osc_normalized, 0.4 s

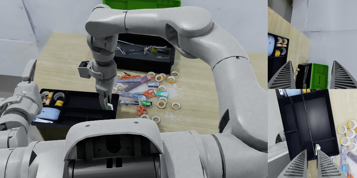R 466 50 82, 0 4 -100, 93 -36 -1, 28. L 440 266 277, 93 3 -36, 36 2 93, 119. Camera -169 -13 903, 65 -5 -76, -8 -100 0

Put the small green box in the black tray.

[0.070, -0.035, -0.083, -0.015, 0.007, -0.164, 0.50, 0.000, 0.000, 0.000, 0.000, 0.000, 0.000, -0.98]
